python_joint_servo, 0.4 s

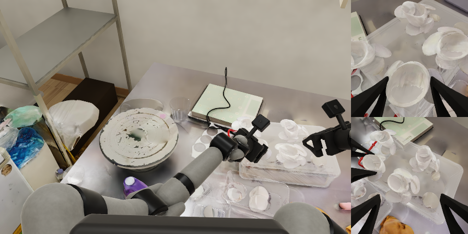R joints 8 55 33 -121 27 59 -49, 487 -401 254, 64 29 -71, 42 -91 1, 90. L joints -16 -21 -38 -68 -6 41 -12, 541 -246 150, 49 -62 -61, -79 -61 0, 63. Camera -92 -7 906, 71 5 -70, 4 -100 -3
right.servo_j([0.148, 0.960, 0.573, -2.116, 0.465, 1.024, -0.847])
right.gripper.move(0.090)
left.servo_j([-0.288, -0.365, -0.658, -1.179, -0.102, 0.713, -0.217])
left.gripper.move(0.063)

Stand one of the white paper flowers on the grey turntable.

right.servo_j([0.145, 0.961, 0.572, -2.115, 0.465, 1.023, -0.847])
left.servo_j([-0.288, -0.365, -0.658, -1.179, -0.102, 0.712, -0.217])
left.gripper.move(0.054)
